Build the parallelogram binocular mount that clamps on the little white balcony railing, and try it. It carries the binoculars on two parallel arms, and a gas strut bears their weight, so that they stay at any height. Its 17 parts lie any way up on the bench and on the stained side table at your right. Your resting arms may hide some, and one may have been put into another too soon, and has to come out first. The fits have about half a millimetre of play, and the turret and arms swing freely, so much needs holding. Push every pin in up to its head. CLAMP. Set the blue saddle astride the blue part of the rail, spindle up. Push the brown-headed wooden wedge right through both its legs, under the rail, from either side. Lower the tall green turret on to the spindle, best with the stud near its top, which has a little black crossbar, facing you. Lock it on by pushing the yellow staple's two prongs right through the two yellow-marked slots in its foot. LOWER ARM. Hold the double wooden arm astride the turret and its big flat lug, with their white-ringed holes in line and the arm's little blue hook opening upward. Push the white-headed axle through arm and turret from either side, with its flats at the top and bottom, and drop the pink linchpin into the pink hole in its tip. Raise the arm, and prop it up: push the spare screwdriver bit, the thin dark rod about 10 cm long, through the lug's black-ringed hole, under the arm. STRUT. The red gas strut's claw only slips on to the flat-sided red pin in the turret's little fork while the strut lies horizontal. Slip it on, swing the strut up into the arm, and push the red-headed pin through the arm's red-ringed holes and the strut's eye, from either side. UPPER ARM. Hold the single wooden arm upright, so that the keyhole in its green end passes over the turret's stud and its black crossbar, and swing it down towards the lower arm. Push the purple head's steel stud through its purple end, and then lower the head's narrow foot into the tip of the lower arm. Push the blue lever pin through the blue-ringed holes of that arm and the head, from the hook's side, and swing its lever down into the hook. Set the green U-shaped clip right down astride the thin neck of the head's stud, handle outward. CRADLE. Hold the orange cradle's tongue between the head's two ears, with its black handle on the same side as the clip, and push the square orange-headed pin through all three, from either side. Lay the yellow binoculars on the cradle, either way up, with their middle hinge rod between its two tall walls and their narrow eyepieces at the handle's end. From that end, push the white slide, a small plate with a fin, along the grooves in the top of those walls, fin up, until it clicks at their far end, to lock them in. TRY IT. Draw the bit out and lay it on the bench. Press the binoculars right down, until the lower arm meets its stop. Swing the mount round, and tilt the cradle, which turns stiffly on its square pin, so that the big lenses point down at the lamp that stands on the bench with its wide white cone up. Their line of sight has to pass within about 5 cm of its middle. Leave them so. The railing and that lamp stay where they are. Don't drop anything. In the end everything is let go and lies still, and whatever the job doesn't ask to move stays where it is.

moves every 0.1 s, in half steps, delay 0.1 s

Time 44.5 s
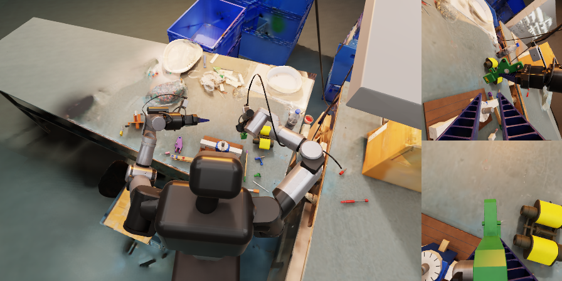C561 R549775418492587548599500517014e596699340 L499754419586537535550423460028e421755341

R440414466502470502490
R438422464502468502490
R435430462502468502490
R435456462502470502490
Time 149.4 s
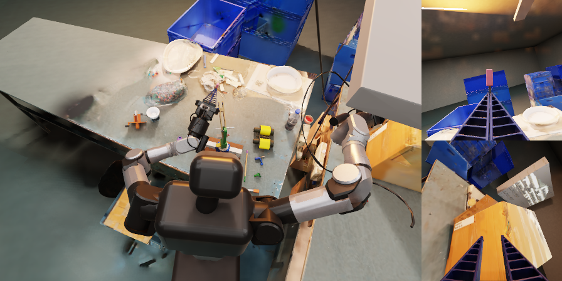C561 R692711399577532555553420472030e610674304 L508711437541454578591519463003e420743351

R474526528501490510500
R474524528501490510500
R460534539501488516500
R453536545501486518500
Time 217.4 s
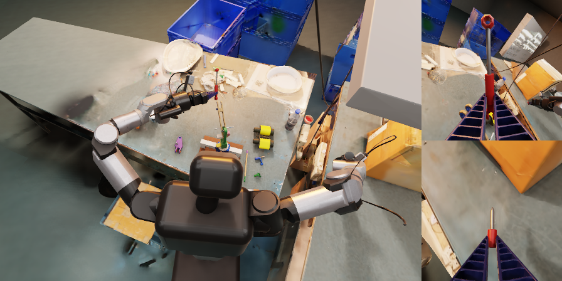C561 R690795366552578535556500417014e617697307 L509713433584516552551442436013e405685350

R504498496
R504498496
R502500498
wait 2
R484492507502492494490 L480524497489500491490
R477492512503488492490 L480524497489500491490
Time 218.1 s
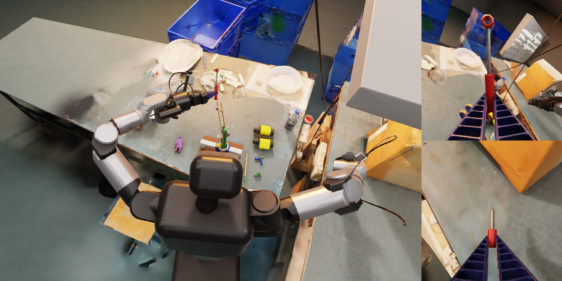C561 R690795365553578535556499417014e618696306 L509713433584516552550441437013e405686350

R465494514504484494490 L468538498485500491490
R467494512504486494490 L484518495491502493490
R467494514504488496490 L480522503492498495490
R457492519506484494490 L472530498485502487490
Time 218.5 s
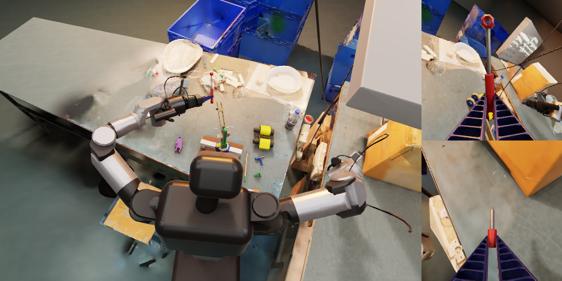C561 R685793367553574542563498423014e618692302 L504719432585515551547433442013e401690349

R467492514506486494490 L474528500487500491490
R455492515505482492490 L466538502485498491490
R459490517503484490490 L474530496485502489490
R447490520505480490490 L458546501481500487490
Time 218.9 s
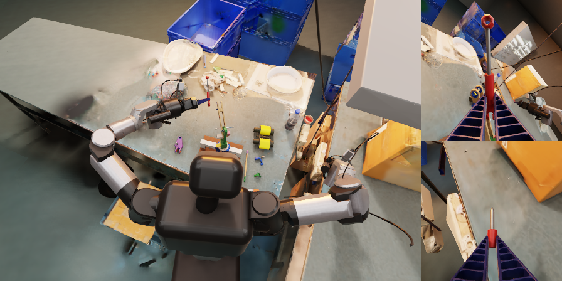C561 R678790371553568550572495431014e619691297 L499725431587513548540424448013e399694348

R441484524507476488490 L456548497479500483490
R451490515505480492490 L460546499481498487490
R447488520507478489490 L482552497481500487490
R441482520507474484490 L496562494477500481490
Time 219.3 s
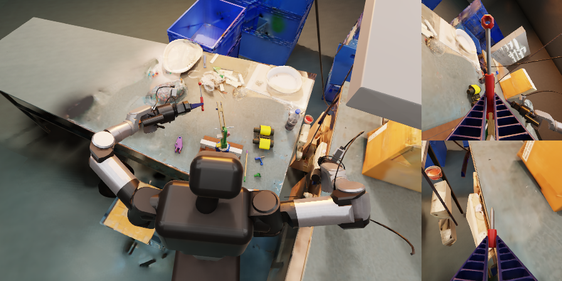C561 R668787376550561562581492442014e619690293 L492733430588511546532414459013e397699348

R451492515503480490490 L500554494481500487490
R459492513505484492490 L516546495487500491490
R457486517507482489490 L536548494487502489490
R449490517505480490490 L543560487483502487490
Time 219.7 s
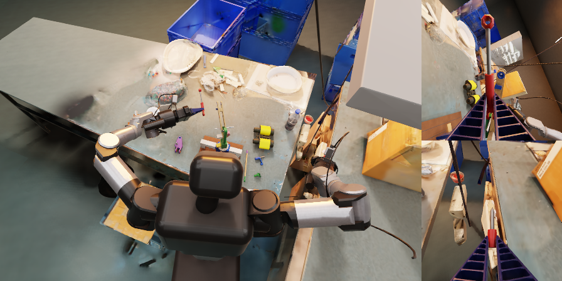C561 R658784380545553572588486455014e619690291 L494744429589508545523407471013e399707350

R451488515505480488490 L540556491483500489490
R449488515505478488490 L540558491483500489490
R449488515505478488490 L540558491485500487490
R451488515505480488490 L540558491485500487490
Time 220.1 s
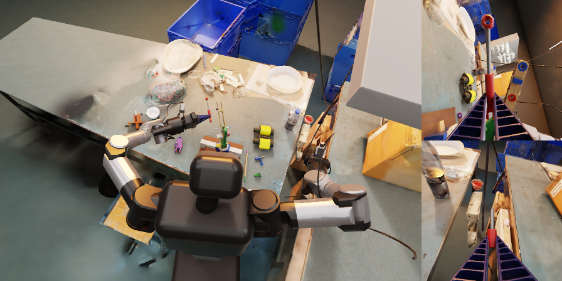C561 R648780384538545581593479469014e619690291 L503756427590505543515403482013e405717353

R449490517505480488490 L540558491483500489490
R447490520505478488490 L540556493483500489490
R445488520505476488490 L539556489485500487490
R443488520507476488490 L539556485485500487490
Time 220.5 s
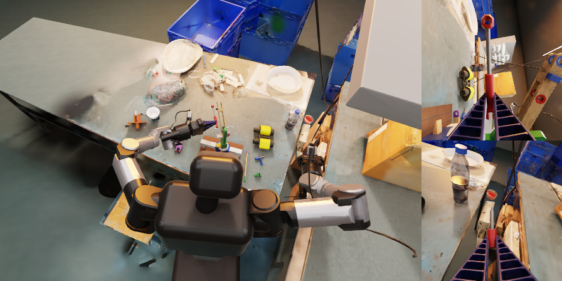C561 R637777388529538588594470482014e619690292 L512767425591503542506400493013e413728355

R451490517505480490490 L531548486487500491490
R447490518505478488490 L517524479494500496490
R437484522507474484490 L508508471
R453492515505480490490 L504502476
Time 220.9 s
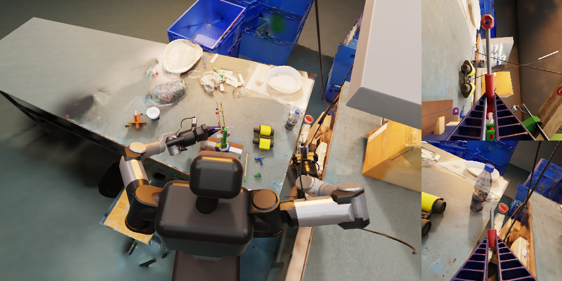C561 R627773392517531594592461496013e619691293 L518775421591501542501400499013e417735354

R453490515505480490490 L503500488
R443486522507476484490
R455488517505482488490
R453486519505480490490
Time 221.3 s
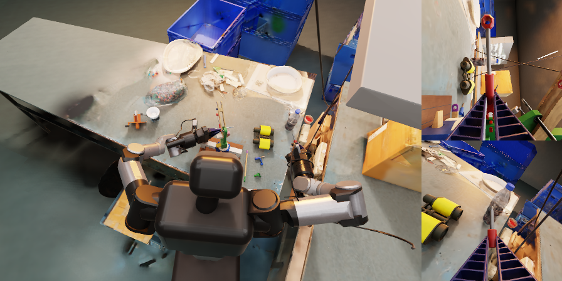C561 R616771396505525597587452508013e619692296 L518774419591501542501400500013e416735353

R439480524507474486490
R453488519505480488490
R455486519507480488490
R443482524509474483490
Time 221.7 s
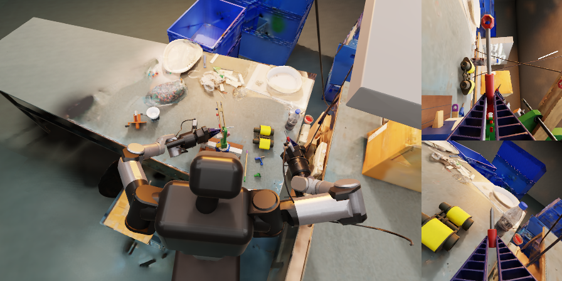C561 R606767400492521597581444519013e619693297 L518775419591501542501400500013e416735353

R455486521505480490490
R455486521505480490490
R441482524507474484490
R455486519505480488490
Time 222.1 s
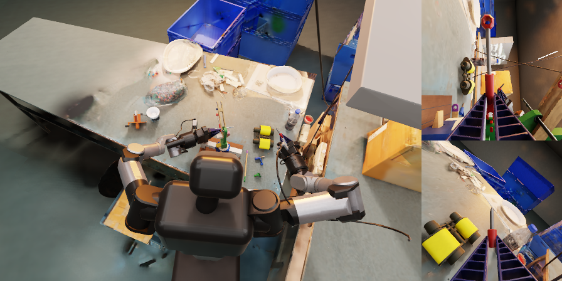C561 R595764404477518596570435529013e619694300 L518775419591501542501400500013e416735353

R457484519507482488490e494496524
R443482524509476483490e492496531
R453484519507480488490
R457488519505480488490
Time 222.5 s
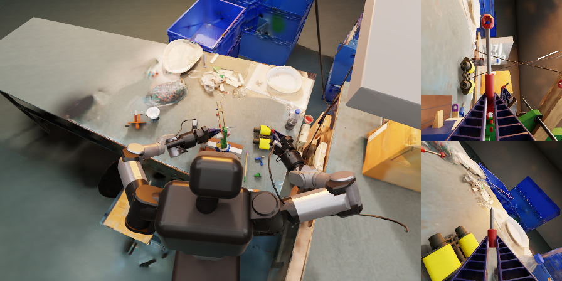C561 R585761408464516592558427535013e618693305 L518775419591501542501400500013e416735353

R441484524507474484490
R455484521507480489490
R457484521505480490490
R443482524507476484490
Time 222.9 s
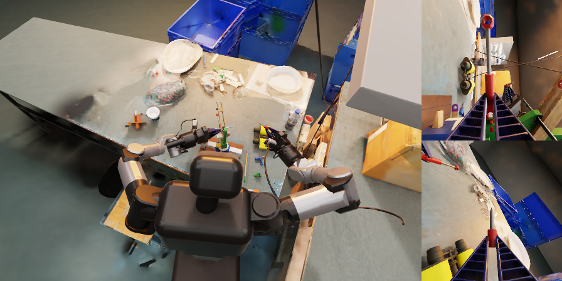C561 R575758411452516586546421540013e616693308 L518775419591501542501400500013e416735353

R455482521507482488490
R455484519507480488490
R443484524507474484490
R455484521507480488490
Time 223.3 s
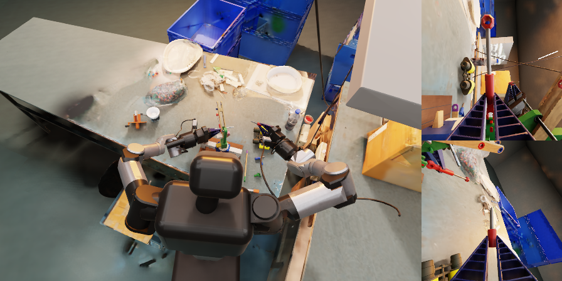C561 R565755415440518578530415543013e614692313 L518775419591501542501400500013e416735353

R459484521507482488490
R445484522507476484490
R453482521507480488490
R461486521507482488490
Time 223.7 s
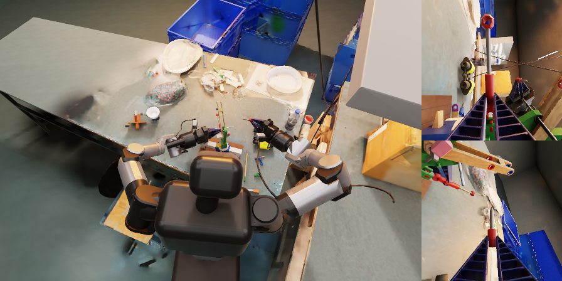C561 R554751419430520568515410542013e611691320 L518775419591501542501400500013e416735353

R457488519507480486490
R455482519507480488490
R477490512504490494490
R483492509504492496490
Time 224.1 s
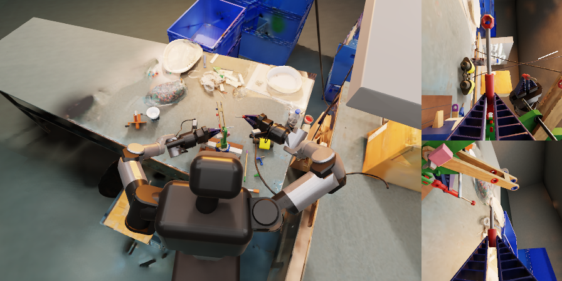C561 R546749422423524560502408539013e606689326 L518775419591501542501400500013e416735353

R479494509504490494490e477488524
R477492512504490494490e475486524
R483494509502492494490
R486494507502494494490
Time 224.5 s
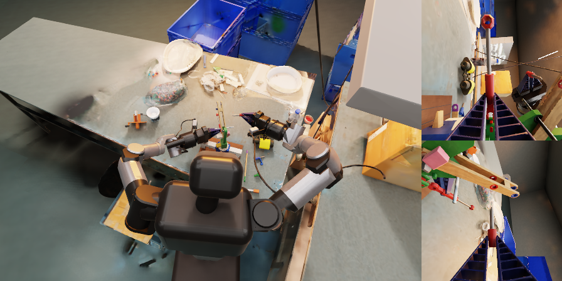C561 R542748424421525555496407537013e603688330 L518775419591501542501400500013e416735353

R484494507504494496490
R486496507502494496490
R486496505502494496490
R488494505502494498490
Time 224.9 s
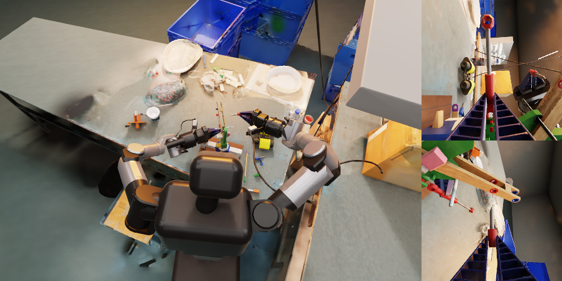C561 R539747425419527552492407536013e601687332 L518775419591501542501400500013e416735353

R492498503
hold
hold
hold
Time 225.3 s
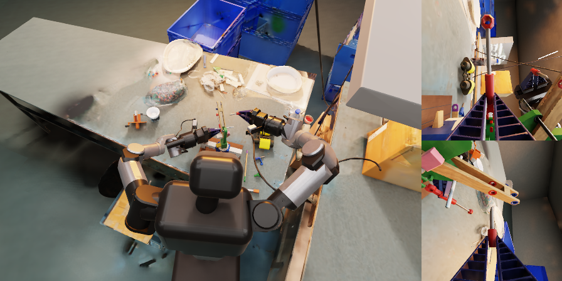C561 R538747426418528551490407535013e600687333 L518775419591501542501400500013e416735353

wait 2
L502500494500500498490
L503500488498502498490
L505500486
L503500486
L503500486
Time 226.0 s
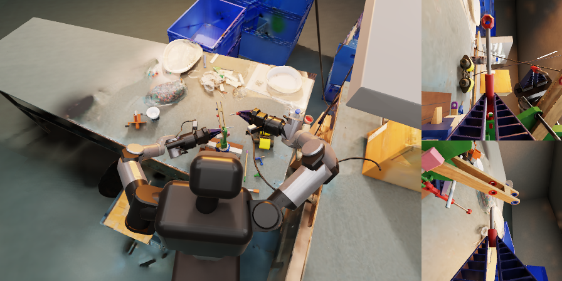C561 R538747426418528550490407535013e599687333 L519775416591500541500400501013e415735353

L501500488
L503500488
L503500488
L501500492
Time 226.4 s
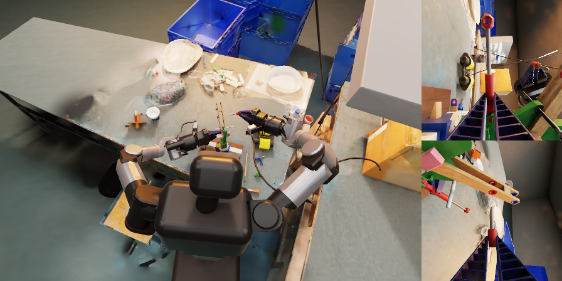C561 R538747426418528550490407535013e599687333 L519775414591500541500400501013e413736352

hold
hold
hold
R488498497 L500496500514498501490
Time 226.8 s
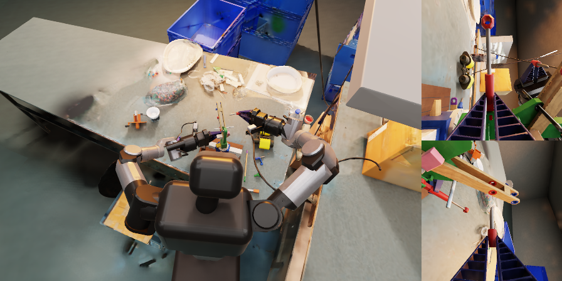C561 R538747426418528550490407535013e599687333 L519775413591500541500400501013e413736351

R478496495502502500490 L500492500528498504490
R471494492 L502490496530500504490
R471496492500502504490 L500490498530500504490
R484496495 L500492498530500504490
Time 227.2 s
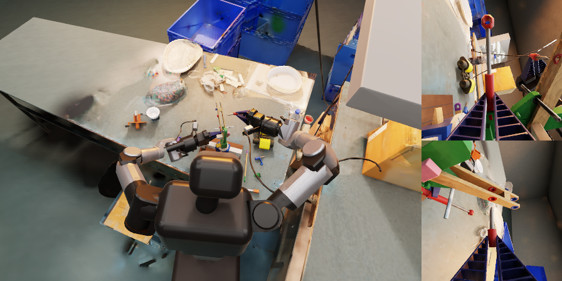C561 R534746425419527551491406534013e600686333 L519773413591495541503402482013e413739350

R496502496 L500492498530500506490
R504502500 L502492498532500506490
L502490496532500504490
L502492496530500504490
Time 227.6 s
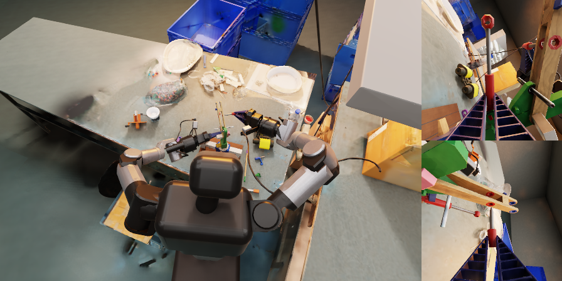C561 R532746424418526551492406534013e600686333 L519771412591490540507409459013e414741349

L502492496530500506490
L502492496532500506490
L502492494530500504490
L502492494530500504490
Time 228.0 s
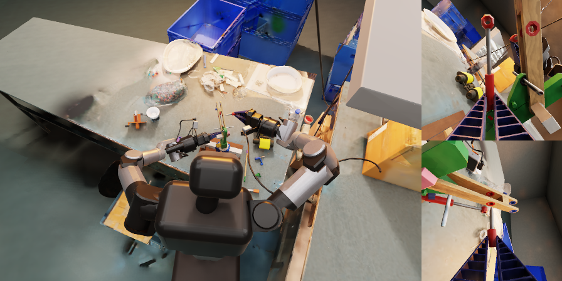C561 R532746424418526552492406534013e600686332 L519770412592485537511422439013e414743348

L502492494532500504490
L502492494532500506490
L501494492530500506490
L501494492530502504490
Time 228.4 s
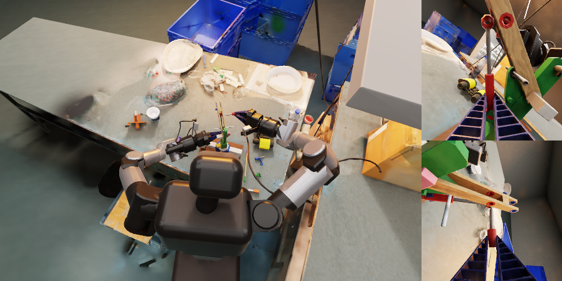C561 R532746424418526552492406534013e600686332 L520768410592480533515439422013e416744348

L501494492530502504490
L502496496518500503490
hold
hold
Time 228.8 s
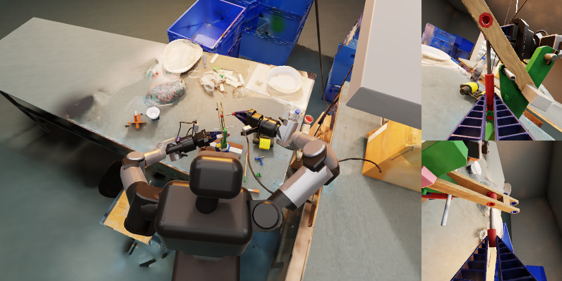C561 R532746424418526552492406534013e600687332 L520767409593478529516453413013e417745348

hold
hold
R500500500502500502490
R502500498502498504490
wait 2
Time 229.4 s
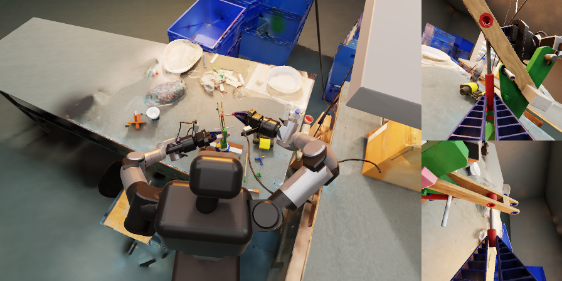C561 R533746424418525552493406534013e600687332 L520767409593478529516453413013e417745348

hold
hold
R498500498502500502490 L500500500502498500490
R498500494 L502500500504496502490
R498500494
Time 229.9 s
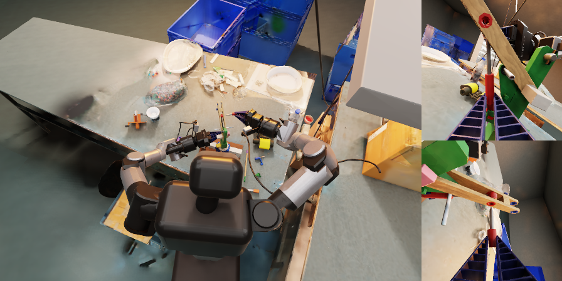C561 R532746424418524552493406533013e600688332 L520767409593477529516454412013e417745347

hold
R496500500
R490500499502502502490
R490498497
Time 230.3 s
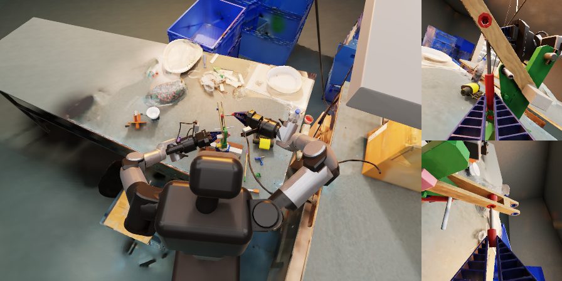C561 R532746423418523552494406532013e601688332 L520767409593478530517455412013e416746347

R492498495504500502490
R490494497506500502490
R492498495
R496498496
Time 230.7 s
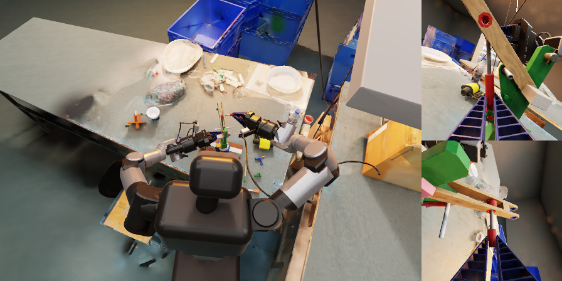C561 R529745423418521553495405530013e601689332 L520767409593478530517455412013e416746347

hold
hold
hold
R498498500502502498490 L500500498
R494498498 L498500498502502502490
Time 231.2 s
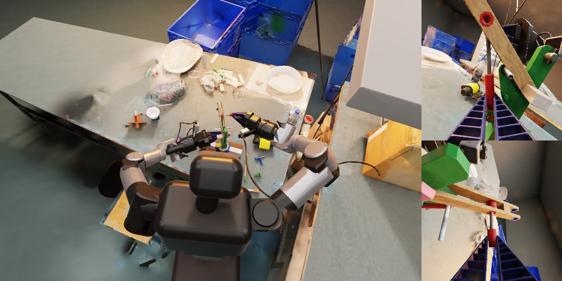C561 R529745422418521553495405529013e602689332 L520767409593478530517455412013e416746347

R490496497
R490496499502500498490
R494498498
R496498500
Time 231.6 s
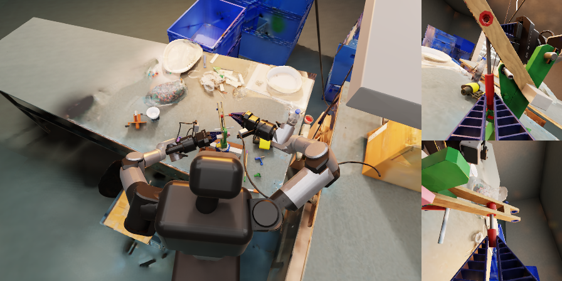C561 R528745422418521553494404529013e602689331 L520767409593478529517456412013e416745347

hold
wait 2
R490500499
R484500497
R484500497500502500490
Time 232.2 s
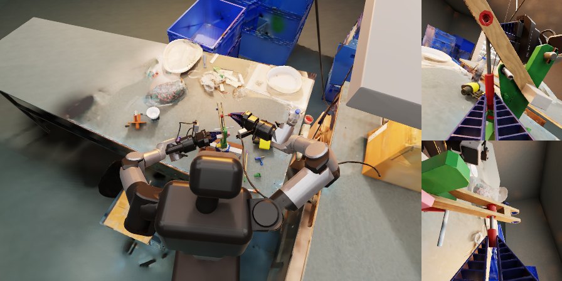C561 R526745422418522554493404528014e602688331 L520767409593478529517456412012e416745347

R484500497
R486500497
R486500497
R490500497
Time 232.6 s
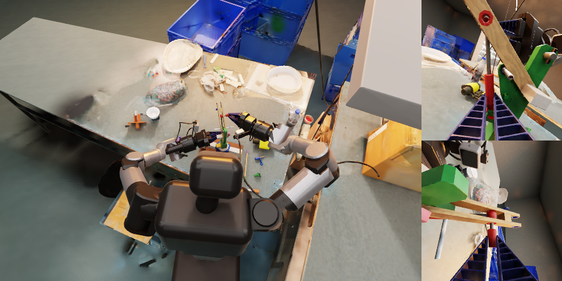C561 R524745421419522554494404528014e602689331 L520767409593478529517456412012e416745347

R490500497
R490500497
R492500499
R494500498
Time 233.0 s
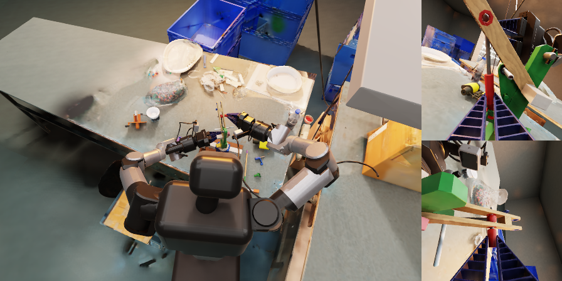C561 R522745421419522555494404528014e602689331 L520767409593478529517456412012e416745347

hold
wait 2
R496500500
R492500501500496500490
R494500500
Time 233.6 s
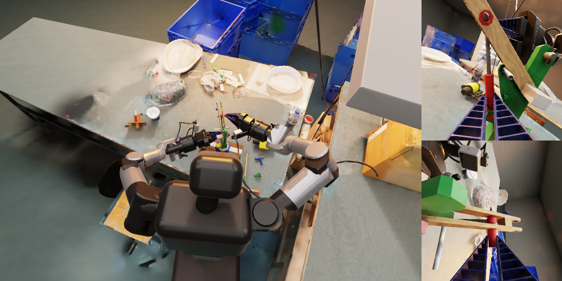C561 R521745421419522554494404529014e602689332 L520767409593478529517456412012e416745347

hold
hold
hold
hold
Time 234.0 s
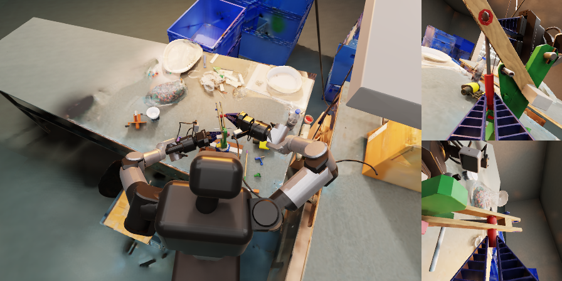C561 R521745421418522553493404529014e601689332 L520767409593478529517456412012e416745347

hold
R500500500500500500519
R500500500500500500519
R500500500500500500515
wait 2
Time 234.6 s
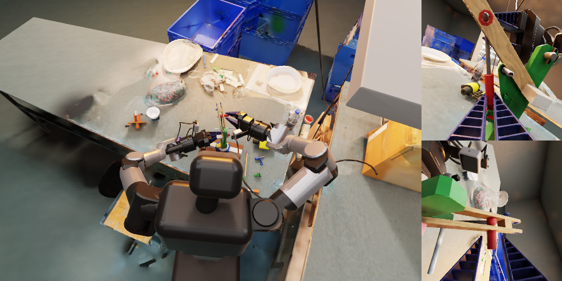C561 R521745421418522553493404528031e601689332 L520767409593478529517456412012e416745347

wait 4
R519494489
R533490478
R535492478
R517496485
